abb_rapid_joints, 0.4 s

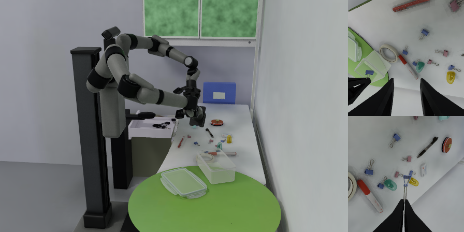R joints -54 53 -62 -94 -42 -43 -18, 448 -81 165, 17 67 -72, 13 71 69, 1. L joints -67 58 -68 -105 -75 -55 -3, 397 106 200, 8 -49 -87, 45 79 -41, 31. Camera 472 -1758 815, -9 94 -34, 100 9 0
T_ROB_R: MoveAbsJ [-54.5,53.2,-61.8,-94.2,-41.9,-43.2,-18.2], vmax, fine, tool0;
T_ROB_R: g_MoveTo 1.4;
T_ROB_L: MoveAbsJ [-67.3,58.5,-67.8,-104.8,-74.8,-55.2,-2.6], vmax, fine, tool0;
T_ROB_L: g_MoveTo 31.5;

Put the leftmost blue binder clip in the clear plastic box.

T_ROB_R: MoveAbsJ [-58.8,57.0,-64.4,-92.6,-34.6,-33.0,-33.0], vmax, fine, tool0;
T_ROB_R: g_MoveTo 0.0;
T_ROB_L: MoveAbsJ [-73.2,67.5,-72.0,-101.5,-61.3,-57.3,-16.7], vmax, fine, tool0;
T_ROB_L: g_MoveTo 60.3;
